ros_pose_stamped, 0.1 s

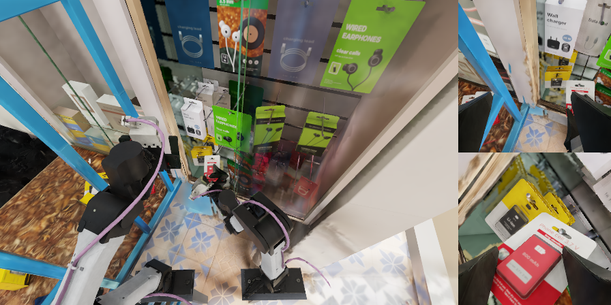R 382 38 154, 84 54 12, 32 -65 69, 70. L 297 147 425, 98 1 -18, 0 -100 -7, 87. Camera -82 -61 866, 62 1 -78, -1 -100 -3
right_pose: {position: {x: 0.3817, y: 0.0378, z: 0.1539}, orientation: {x: 0.520, y: 0.413, z: 0.744, w: 0.074}}
right_gripper: {position: 0.0705}
left_pose: {position: {x: 0.2967, y: 0.1472, z: 0.4249}, orientation: {x: -0.768, y: 0.022, z: -0.640, w: 0.027}}
left_gripper: {position: 0.0867}

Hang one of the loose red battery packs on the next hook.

right_pose: {position: {x: 0.3855, y: 0.0373, z: 0.1506}, orientation: {x: 0.519, y: 0.414, z: 0.744, w: 0.075}}
right_gripper: {position: 0.0298}
left_pose: {position: {x: 0.2949, y: 0.1476, z: 0.4266}, orientation: {x: -0.769, y: 0.023, z: -0.638, w: 0.028}}
left_gripper: {position: 0.0870}
